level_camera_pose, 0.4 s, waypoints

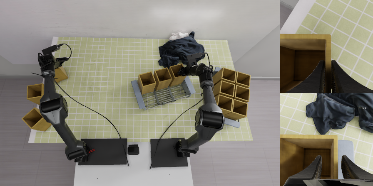R 309 835 470, -17 85 50, 95 1 30, 30. L -491 858 507, -24 88 42, 88 1 48, 6. Camera 982, 4 94 35, 100 -4 0
R577709368483585550595501530030 L377714377476588542588501548006

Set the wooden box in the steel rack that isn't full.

R574695359479583552591497541030 L386702372477586546592505538000
